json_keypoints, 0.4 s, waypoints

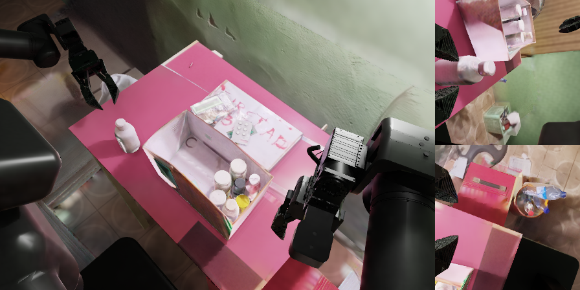R 372 -315 217, -18 -8 -98, -38 93 -1, 44. L 325 306 108, -21 -93 -31, -97 25 -8, 34. Camera 150 -336 876, 34 37 -86, 72 -70 -1
{"right": {"points": [393.1, -305.8, 335.0, 384.0, -345.1, 217.4, 359.7, -285.4, 217.0]}, "left": {"points": [350.3, 416.9, 145.4, 298.8, 312.4, 106.0, 351.0, 299.1, 110.1]}}

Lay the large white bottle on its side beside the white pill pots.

{"right": {"points": [392.8, -305.5, 335.0, 383.9, -345.0, 217.5, 359.5, -285.2, 217.0]}, "left": {"points": [334.0, 384.1, 59.5, 291.1, 269.4, 49.1, 344.0, 262.1, 49.0]}}
